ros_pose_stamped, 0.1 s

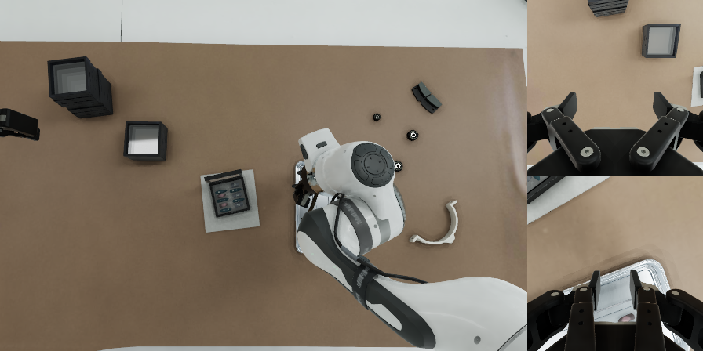R 542 -105 58, 7 20 -98, 93 -36 -1, 33. L 581 421 315, 3 -1 -100, 0 -100 1, 88. Camera 427 7 886, 15 -3 -99, 0 -100 3
right_pose: {position: {x: 0.5417, y: -0.1047, z: 0.0575}, orientation: {x: -0.821, y: -0.562, z: -0.085, w: 0.065}}
right_gripper: {position: 0.0329}
left_pose: {position: {x: 0.5813, y: 0.4210, z: 0.3153}, orientation: {x: 1.000, y: 0.000, z: 0.016, w: 0.006}}
left_gripper: {position: 0.0876}

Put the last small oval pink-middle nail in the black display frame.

right_pose: {position: {x: 0.5311, y: -0.1410, z: 0.0600}, orientation: {x: -0.750, y: -0.647, z: -0.105, w: 0.095}}
right_gripper: {position: 0.0326}
left_pose: {position: {x: 0.5813, y: 0.4209, z: 0.3153}, orientation: {x: 1.000, y: 0.000, z: 0.016, w: 0.006}}
